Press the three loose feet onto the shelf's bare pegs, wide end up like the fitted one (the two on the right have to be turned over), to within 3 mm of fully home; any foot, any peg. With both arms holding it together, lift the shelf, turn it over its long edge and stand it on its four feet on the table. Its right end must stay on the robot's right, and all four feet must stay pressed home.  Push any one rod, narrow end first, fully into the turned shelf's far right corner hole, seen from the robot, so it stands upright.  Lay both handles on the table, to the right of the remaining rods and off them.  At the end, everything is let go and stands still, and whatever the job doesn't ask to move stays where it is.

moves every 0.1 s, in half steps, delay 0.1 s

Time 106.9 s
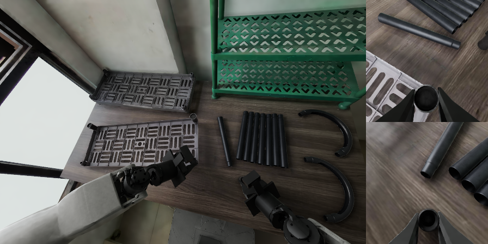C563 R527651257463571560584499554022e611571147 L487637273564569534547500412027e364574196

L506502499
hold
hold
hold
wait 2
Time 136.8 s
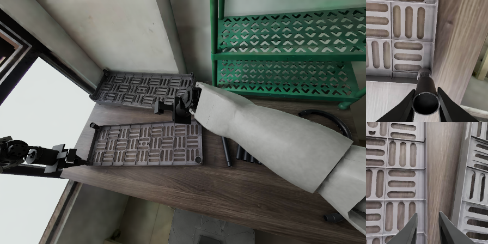C563 R466640320446583517503482598025e564563233 L361640276518598500505499400026e329508204

hold
hold
hold
L498498502
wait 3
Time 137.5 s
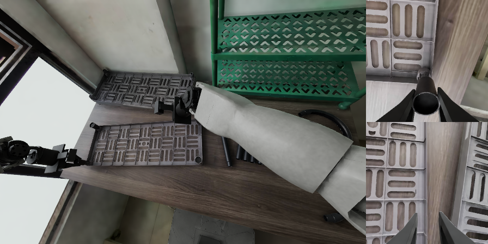C563 R466640320446583517503482598025e564563233 L361640276518598500505499400026e330509204

L498502502
L497504505
L495504505
L497506503
L500506500
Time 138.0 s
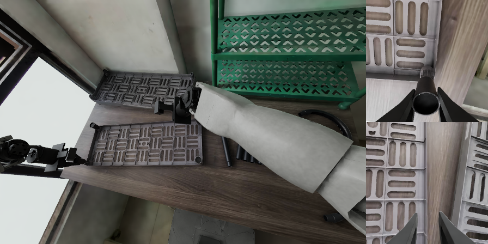C563 R466640320446583517503482598025e564563233 L360641277517599500505499400026e330510204

hold
hold
hold
hold
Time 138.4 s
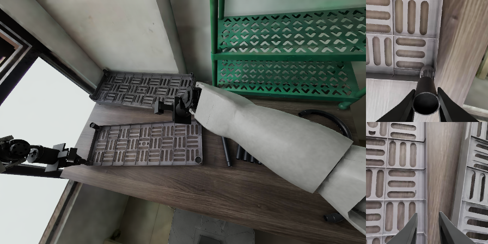C563 R466640320446583517503482598025e564563233 L360642277517599500505499400026e330511204

L502502498
L502504498
L502506498
L502508498
L502508498
L500508500
L500506500
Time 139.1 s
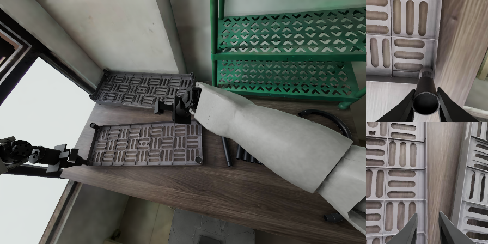C563 R466640320446583517503482598025e564563233 L360643277517598500505499400026e330512203

hold
hold
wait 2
L500506500
L500514500
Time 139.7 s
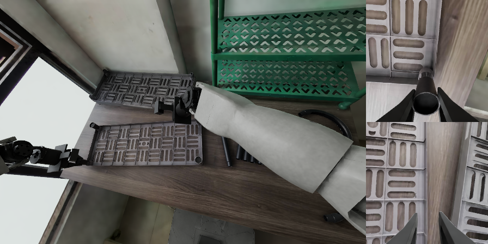C563 R466640320446583517503482598025e564563233 L360643277517599500505499400026e330514203

L502518500
L502520498
L502518498
L502518498
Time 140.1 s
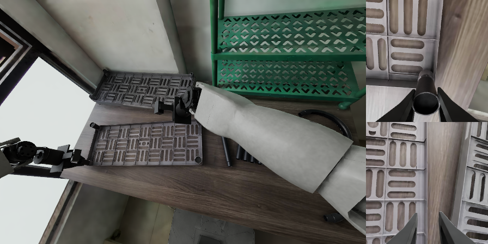C563 R466640320446583517503482598025e564563233 L360646278517598500505499400026e331517202

L502514500
L502510498
L502504498
L501504496
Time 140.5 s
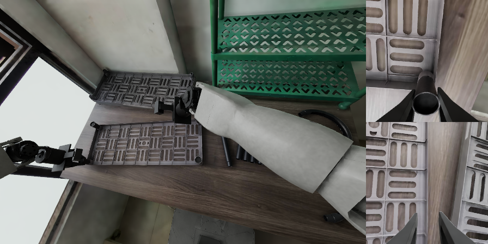C563 R466640320446583517503482598025e564563233 L360647279517598500505500400026e331518202

L501506496
L501506496
L502504498
L502504498
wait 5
L500494498
L500488500
L498482500
L498478498
L496480501
L495486503
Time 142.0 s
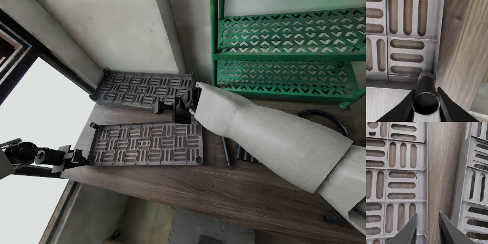C563 R466640320446583517503482598025e564563233 L360646277518598500505499400026e330516202

L497490505
L497490505
L497490505
L499492504
L499494504
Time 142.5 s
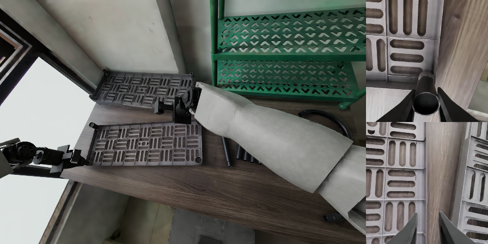C563 R466640320446583517503482598025e564563233 L360645278517598501505500400026e330515202

hold
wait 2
L500510500500500500521
L500522500500500500521
L500518500500500500519
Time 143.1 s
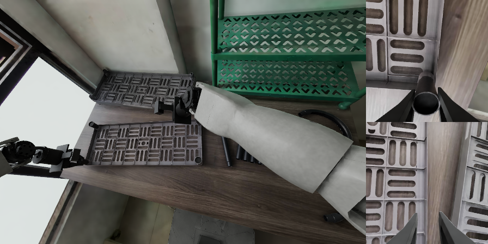C563 R466640320446583517503482598025e564563233 L360646278517598500505500400042e330516202

L503514495
L500486498
L498464498
L493444497
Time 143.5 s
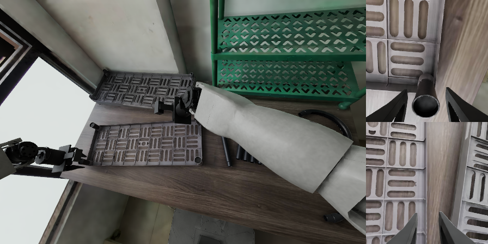C563 R466640320446583517503482598025e564563233 L362645277519598500506499400045e330514203

L490436500
L490448500
L491462498
L493482497
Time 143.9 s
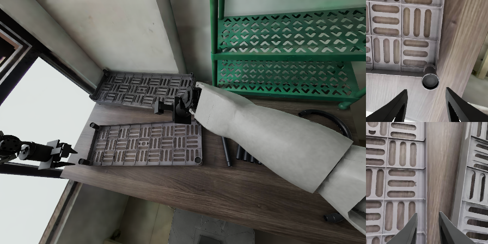C563 R466640320446583517503482598025e564563233 L360632280517598502505501400045e329501206

L498500490
L498508490
L498508490
L500508492
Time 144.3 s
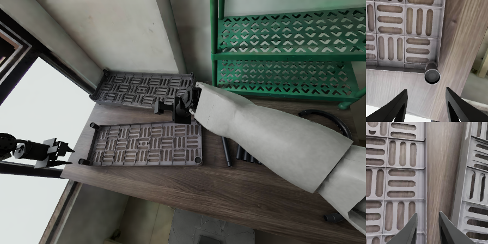C563 R466640320446583517503482598025e564563233 L360631280517599501505500400045e329499207

L501506494
L499506494
L500504498
hold
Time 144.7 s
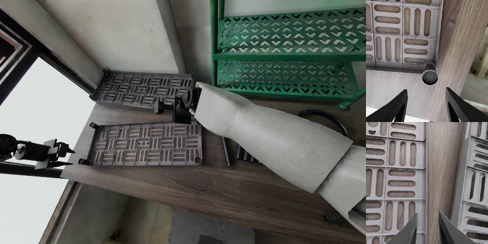C563 R466640320446583517503482598025e564563233 L360632279517598501505500400045e329500207

hold
Le500500500
L500500502e500502500
L505502505500502500500e500508498
L510502506502504500500e500512498
L516504507e499516496
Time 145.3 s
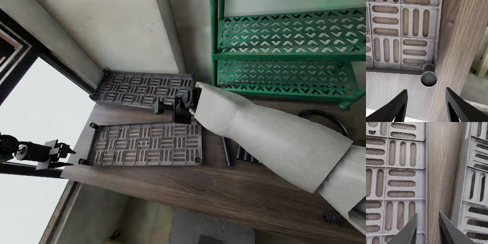C563 R466640320446583517503482598025e564563233 L361634278517598500503500400045e329501206

L518502515503504497500e501520496
L523502520503506497500e501524496
L526500525505506497500e501528496
L527502521505506497500e503530495
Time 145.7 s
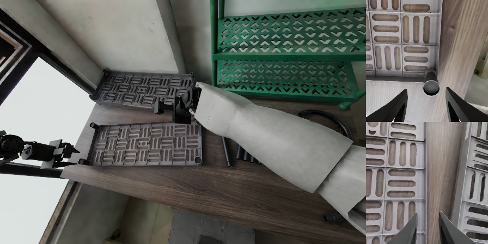C563 R466640320446583517503482598025e564563233 L365635281519598502499502400045e330506205

L531500528507508494500e503532495
L530502524505510497500e503538493
L530506524505508497500e505542493
L530514514503508497500e506544490
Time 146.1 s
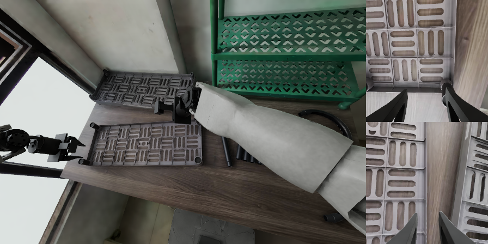C563 R466640320446583517503482598025e564563233 L371634287521598505493507401045e330513204

L532512518505508497500e508548492
L537502531509508494500e508550492
L537498539509508496500e511550494
L534502534508508498500e513552495
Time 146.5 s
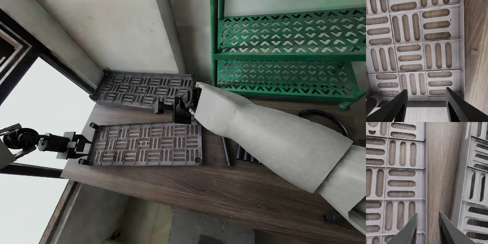C563 R466640320446583517503482598025e564563233 L377635292523597509486512402045e332522202

L537498539510508498500e515556495
L539500537509508496500e517558492
L535498539510508498500e519558494
L533496540510508500500e521560495
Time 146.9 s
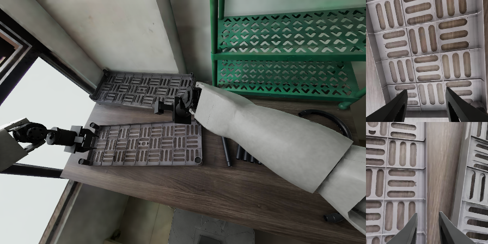C563 R466640320446583517503482598025e564563233 L382636297524596512481517403045e335531201

L536492543512506499500e525560494
L534492546512506497500e528562496
L532494542510506500500e530562498
L530492543510504500500e532562497
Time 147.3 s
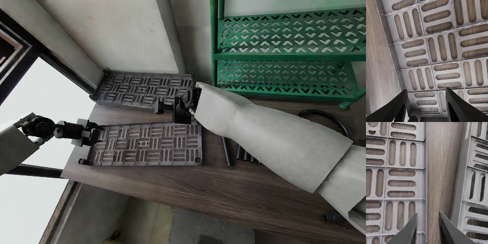C563 R466640320446583517503482598025e564563233 L388635305523595519475524406045e340543200

L530490545512504499500e534560499
L526488544513502501500e536560498
L521490542511502504500e541560499
L521490540509500502500e543560501
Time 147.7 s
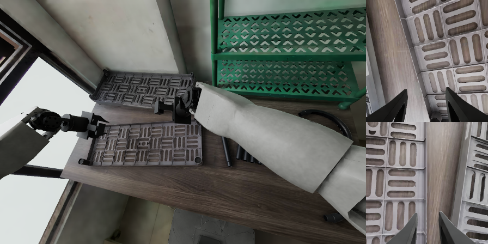C563 R466640320446583517503482598025e564563233 L392633314521594527472532409045e348556200

L521490540509500502500e547560502
L517488539511500502500e547558502
L516490537511498504500e549556502
L514492534507496505500e552554503
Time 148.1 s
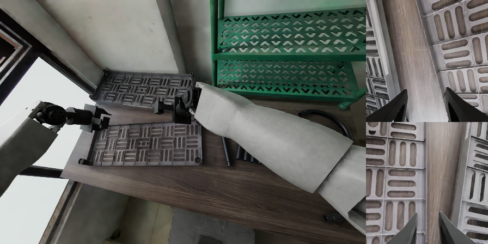C563 R466640320446583517503482598025e564563233 L394631321518593533471537412045e356565200

L513492532507496503500e557554506
L511490532507496503500e559552506
L506492529505494505500e559548506
L506496525505492505500e561546507
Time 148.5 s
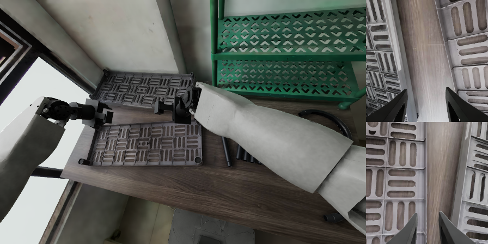C563 R466640320446583517503482598025e564563233 L395629328511592538472539412045e368576200

L505496523505492503500e561544507
L504498520503492503500e563542509
L504500518501492504500e563538509
L505502515501492504500e566536510
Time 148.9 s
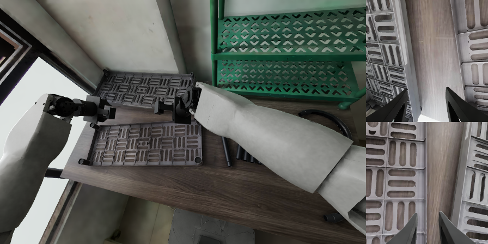C563 R466640320446583517503482598025e564563233 L394629331506592540474540412045e378583201

L505502511499492504500e566534510
L504504507499490504500e565530508
L503506505498490502500e563528509
L503508503497490503500e563524509
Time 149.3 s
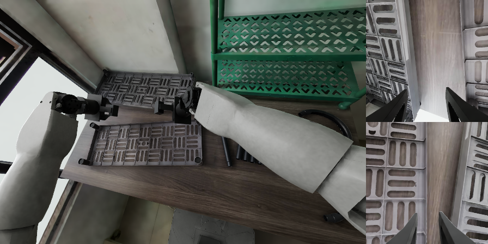C563 R466640320446583517503482598025e564563233 L393630332499592539478538410045e390589203

L502510500497490503500e564522511
L506510499497490503500e563520509
L507512496494492501500e561518509
L509514494494492501500e561516509
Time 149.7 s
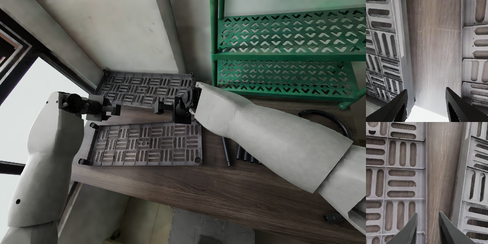C563 R466640320446583517503482598025e564563233 L392633331493593535483534407045e403593204

L507512492494490501500e559514510
L508512490494490501500e557512508
L510514490492492502500e555510509
L512514489492492502500e553508509
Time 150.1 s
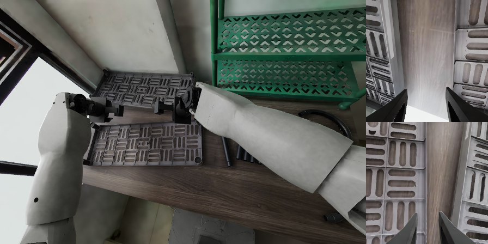C563 R466640320446583517503482598025e564563233 L392635329488594531488530405045e412595205

L512514489492494502500e549506508
L512512487494494499500e546504506
L509512486494494499500e544504505
L509512486492494502500e542502505
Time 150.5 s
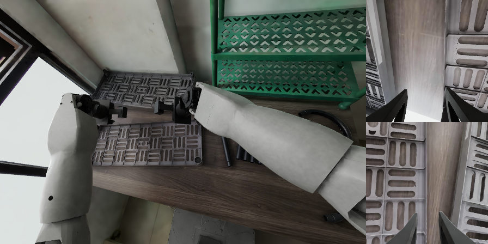C563 R466640320446583517503482598025e564563233 L393638326486596526492525404045e421597206

L512512487492494502500e538502506
L514510491494494499500e536500506
L510508492496496499500e532500505
L508508490496496499500e528500504
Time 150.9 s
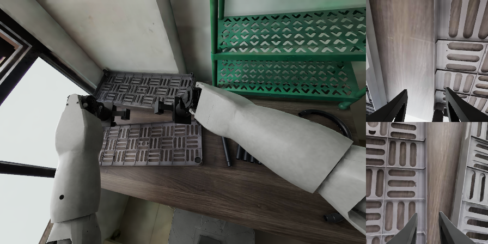C563 R466640320446583517503482598025e564563233 L395640323484596521495521402045e428597206

L506508490496496501500e523500503
L507506492496498501500e519500504
L507504494496498499500e515498505
L503502497e511498506
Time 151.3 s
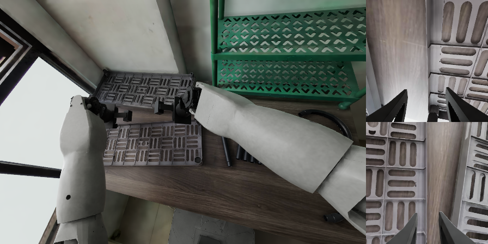C563 R466640320446583517503482598025e564563233 L397641321483597518496518402045e431597206

Le507498505
Le503500503
hold
hold
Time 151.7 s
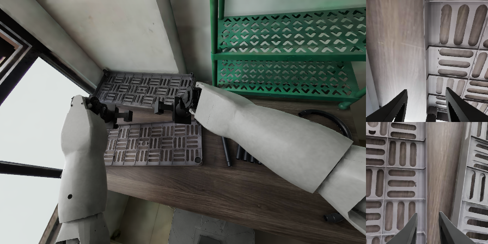C563 R466640320446583517503482598025e563563233 L396641321483597518497517402045e432597207

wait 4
R498518502 L500518502498498500481
R498538502 L499538506500498500481
R497546503 L499542506500500500490
R497548495 L499536504
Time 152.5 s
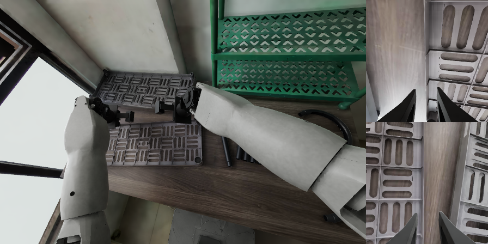C563 R466644321446582517503482598025e561564233 L397647322484597517497516401025e433597208

R495538497 L499530504
R497530503 L499524506
R499526504 L497520507
R498524502 L497518507
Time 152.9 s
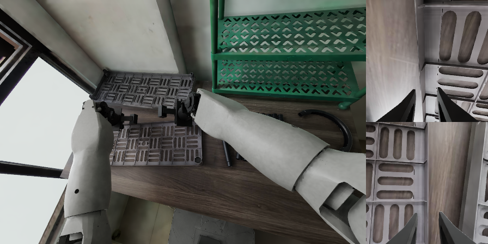C563 R466650322446582517503482598025e557565232 L397653322484597516497516401026e432597208

R500522498 L497516505
R499522496 L497512503e484500499
R497514497 L497506503e485500499
R499506496 L495502503
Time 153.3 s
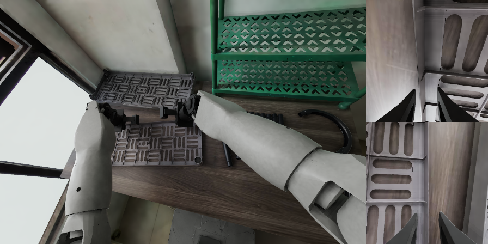C563 R466654322446583517503482598025e555566232 L398655323483597517497516401026e432596209

R497502497500500500475 L497500503500498500474
R500502498500500500475 L498500500500498500474
R500502498500500500488 L498500500502498500487
hold
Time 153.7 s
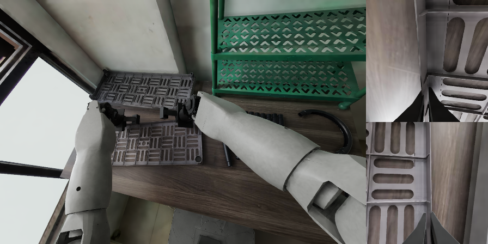C563 R466654322446583517503482598005e555566232 L398656323483597516497516401005e431596209

hold
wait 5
R503494503502502500496 L499490506502502502496
R504484507504504499496 L501480512504504501496
R501468514508502500496 L504468518508506500496
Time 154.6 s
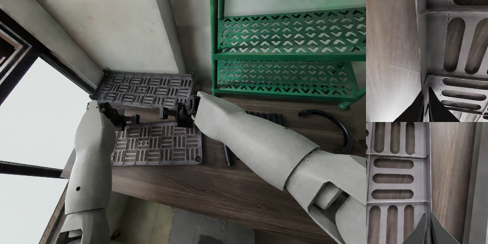C563 R465652322446582519504480598005e556566232 L397654324483597518497518402005e431596208

R503458516508502500496 L507458523510506500496
R507444521512502499496 L512446528514504499496
R509434525514502499496 L513434532516504499496
R514424528516502499496 L516422535518506498497
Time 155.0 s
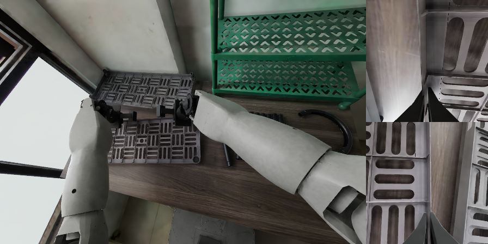C563 R465643324447580527505472596004e562564232 L397644328483595526495526403003e431597208

R516420525518502498497 L516416535522506497497
R517420521528504498498 L517416533530506498498
R516422515536504496498 L520420524536506498498
R513426505538502498498 L517428511538504496498
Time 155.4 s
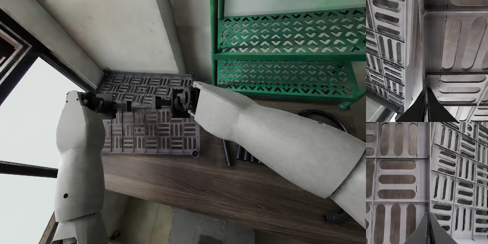C563 R467627330449573544508453588003e569562231 L399628336485587546493546411003e431597205

R512434497536502496498 L514440497536504496498e492512444
R510440490536502496498 L513448493536504496498e489512439
R509442486536502496498 L510450490536504496498
R506448482536504496498 L507454486536504496498
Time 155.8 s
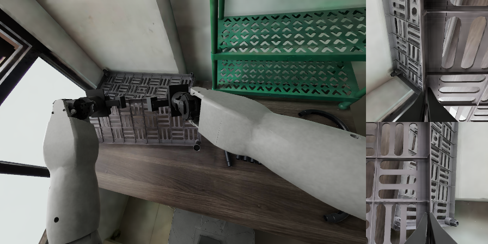C563 R468615329452560564508430571003e578562228 L401616337489571569493569428003e431599195

R506452482538504496498 L509458484536504496498
R505460476538502496498 L507468478536504496498e489506433
R504466471536502496498 L507474474536504496498e482504428
R501476465536502496498 L503484467534504495498
